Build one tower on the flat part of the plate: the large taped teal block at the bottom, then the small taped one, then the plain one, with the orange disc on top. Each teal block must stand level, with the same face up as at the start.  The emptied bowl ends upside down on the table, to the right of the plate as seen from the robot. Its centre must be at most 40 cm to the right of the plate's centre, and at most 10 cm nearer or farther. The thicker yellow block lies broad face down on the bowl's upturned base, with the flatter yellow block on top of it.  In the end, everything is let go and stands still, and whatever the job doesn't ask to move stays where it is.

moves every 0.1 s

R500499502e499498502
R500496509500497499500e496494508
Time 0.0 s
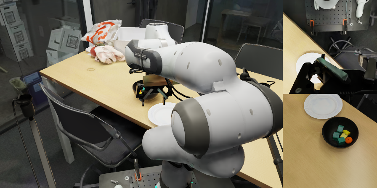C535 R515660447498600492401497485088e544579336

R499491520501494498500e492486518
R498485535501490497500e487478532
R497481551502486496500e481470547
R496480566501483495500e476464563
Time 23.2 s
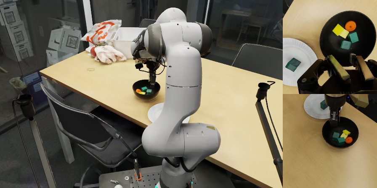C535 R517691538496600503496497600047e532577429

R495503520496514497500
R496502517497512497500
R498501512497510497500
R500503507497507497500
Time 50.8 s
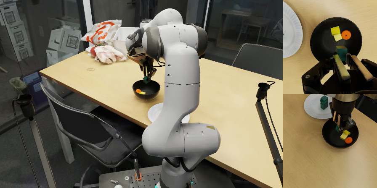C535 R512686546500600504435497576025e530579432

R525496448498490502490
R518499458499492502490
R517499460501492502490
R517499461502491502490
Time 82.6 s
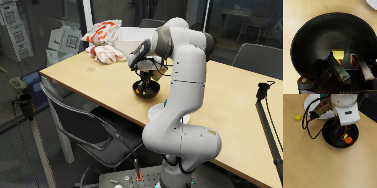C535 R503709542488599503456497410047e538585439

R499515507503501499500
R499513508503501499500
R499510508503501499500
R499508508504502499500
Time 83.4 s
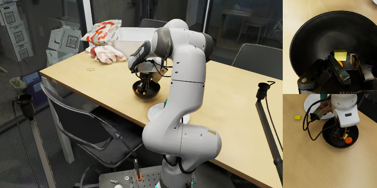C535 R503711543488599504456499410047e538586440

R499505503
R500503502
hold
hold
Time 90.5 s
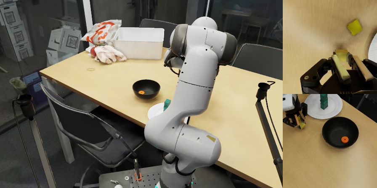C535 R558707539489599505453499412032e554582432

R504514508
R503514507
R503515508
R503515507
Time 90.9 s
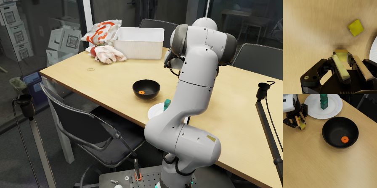C535 R558709539488599505453499412032e554583433

R503513508
R504511508
R504510508
R504509508
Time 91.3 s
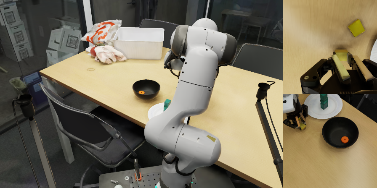C535 R559710539488599505453499412032e554583433

R503508508
R503508508
R502508507
R502506506
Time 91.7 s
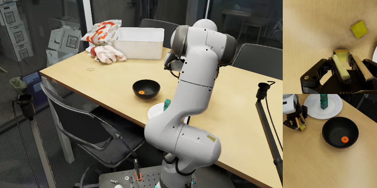C535 R559712539489599506455500411032e554584434

R501503506
R501500505
R501498504
R500498501
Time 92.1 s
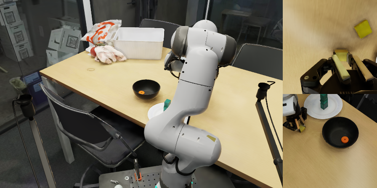C535 R559713541489599507455501411032e555585435

hold
R499499498
R500499498
R500499498
R500499498
R500499498
R500499498
R500499498
R500499498
R500499498
hold
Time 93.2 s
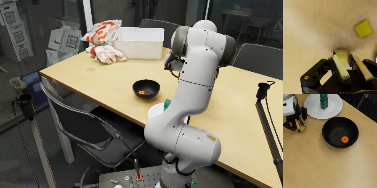C535 R559712541489599506455500411032e555585435

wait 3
R500500499
R500501499
R500502499
R500503499
R499503499
R499503499
R499503499500501500516
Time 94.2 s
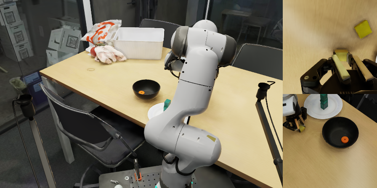C535 R560712541489599506455500411032e555585435

R499503499500501500516
R499503499500501500516
R499503499500501500510
R499503499
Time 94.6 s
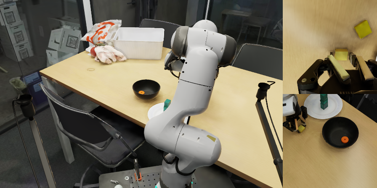C535 R560712541489599506455500411048e555585435

R499503499
R499503500
hold
hold
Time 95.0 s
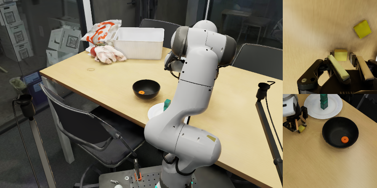C535 R559713540489599505454500411048e555585435

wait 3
R501492501
R501485501
R501474501
R501464501
R499455500
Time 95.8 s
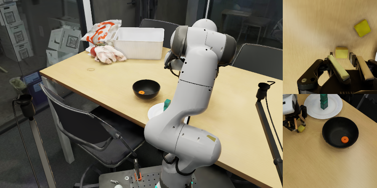C535 R560709541490599507454502411048e554584434

R496450497
R487450497
R479452497498501502500
R465462499498502502500
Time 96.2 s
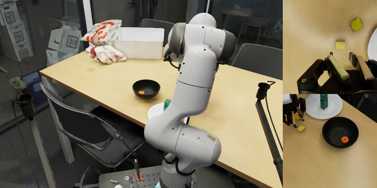C535 R558697542491599508454503411048e551579430

R455471500497502502500
R454480500497502502500
R452486501497501502500
R453490502498501501500
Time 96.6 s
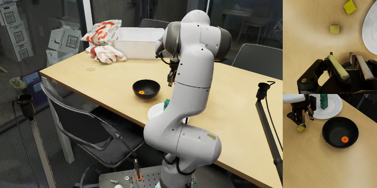C535 R545692544491599508452502412048e547578428

R454492502
R453493503498502500500
R453493505
R453493506
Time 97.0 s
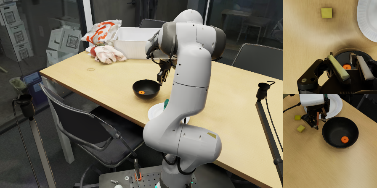C535 R530692545491599507451502413048e543578429

R453494508498501500500
R453496509498501499500
R455498509
R468499507497501500500
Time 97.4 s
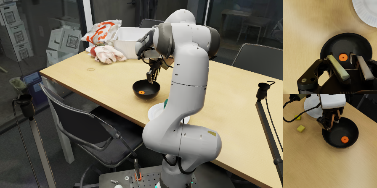C535 R516691546493599508450503413048e539578431

R473501507497501500500
R478502507497501500500
R479503507497501500500
R479503506
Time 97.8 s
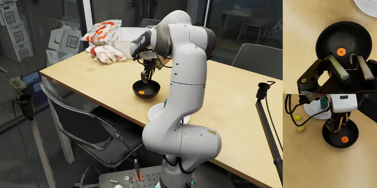C535 R509692548493599508449503414048e537580433

R481502505
R486501504
R492502503
R496504502
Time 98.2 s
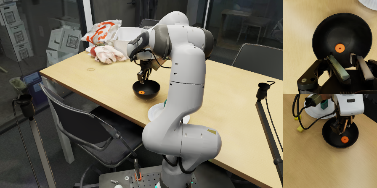C535 R505693548493599508449503414048e536581435

R498506502
R498508502
R497508503
R497505504
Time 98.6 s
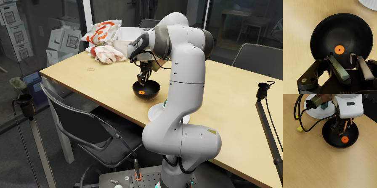C535 R505696548493600506449502414048e536582436

R497502505
R498499505
R498498505
R498498504
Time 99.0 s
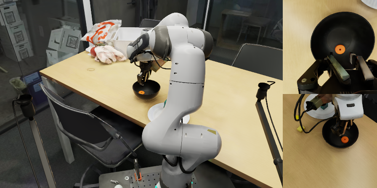C535 R505696549493600507449502414048e536583437

R498499502
hold
hold
R501500498
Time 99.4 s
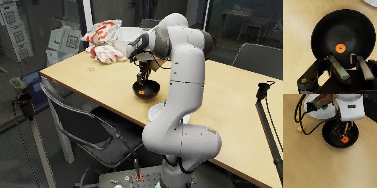C535 R504696549493600506449501414048e536583437

R502500498
R502500498
R502500499
hold
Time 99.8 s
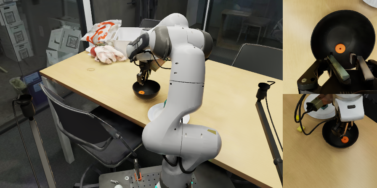C535 R504696549493600505449501414048e536583437

hold
hold
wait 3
R499502498501498501500
R499503497501495503500
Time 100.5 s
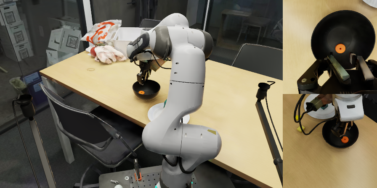C535 R504696549492600505449501414048e537583437

R499507496503490506500
R499510495504486509500
R498513496504487510500
R497515498504490509500
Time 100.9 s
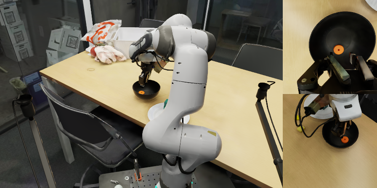C535 R504698548486599505459499409048e539584437

R495517500504494506500
R492519502504496504500
R490520502503498503500
R491520503503498503500
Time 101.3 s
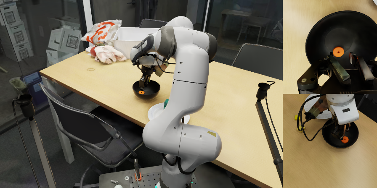C535 R503703547484599505462498408048e541585439

R492520504503498502500
R493519504503499502500
R494516505503499501500
R495513505504499501500
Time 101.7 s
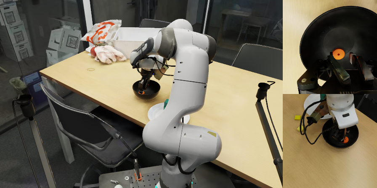C535 R502708547482598504462497408048e541587441

R496511505504499500500
R497510505504499500500
R498510505503499500500
R498510505503499499500
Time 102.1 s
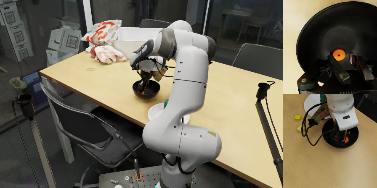C535 R501710547481598504462497408048e541589442

R499510505504499499500
R499507506504499499500
R500505506504499499500
R500504506503499499500
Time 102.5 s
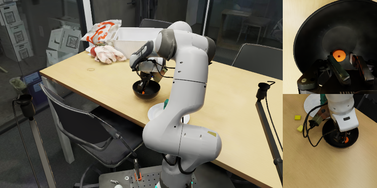C535 R501712547481598505462497407048e541589443

R501503506503499499500
R501503506503499499500
R500503505503499499500
R500502503
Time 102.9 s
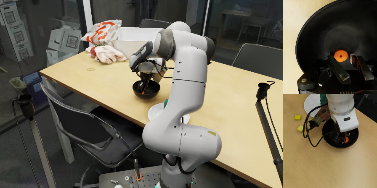C535 R501712549482598507463500407048e540590443

hold
hold
hold
hold
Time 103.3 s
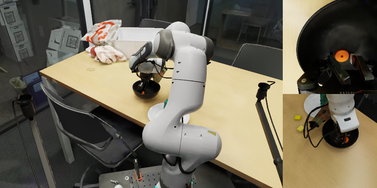C535 R501713549482598508463501407048e540590443

R500499498
R500499498
R500499498
R500499498
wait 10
R500499499500500500460
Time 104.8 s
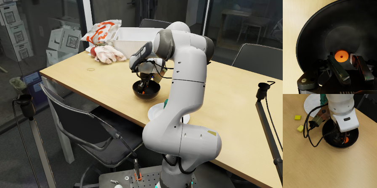C535 R501713549482598507463500407047e540589443

R500499499500500500460
R499500499500500501460
R499500500500500501464
R499501500500500500464
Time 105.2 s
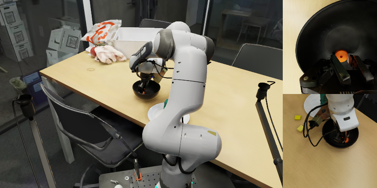C535 R501712548482598507463500407036e540589443

R499500501500500500464
hold
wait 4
R502493500
R504485500
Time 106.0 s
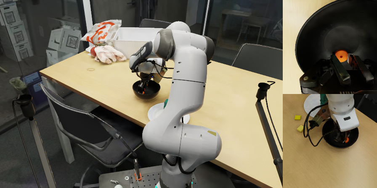C535 R501712548482598508463500407036e540589442

R507467498
R510452495
R511441491
R512435488
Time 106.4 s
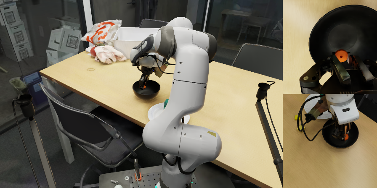C535 R503700550481598510462502407036e541584438

R514436478497500498490
R517440469496500498490
R522459459496500498490
R526476451496500498490
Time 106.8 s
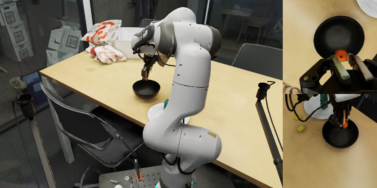C535 R507683545483598509462502408036e539576427

R529489447497500498490
R522496456497500498490
R522498457498500498490
R522497457
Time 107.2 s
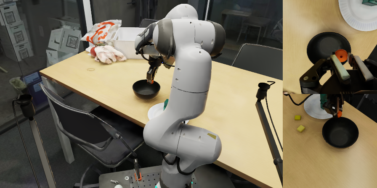C535 R514682533484599507461500408036e538571417

R524497455499501499490
R520496464
R521495464
R522495463501500498490
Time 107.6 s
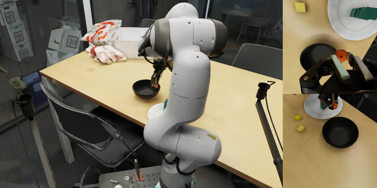C535 R520683522485599505461498408036e536567409

R525495459
R521495467
R522494466502501498490
R522494465
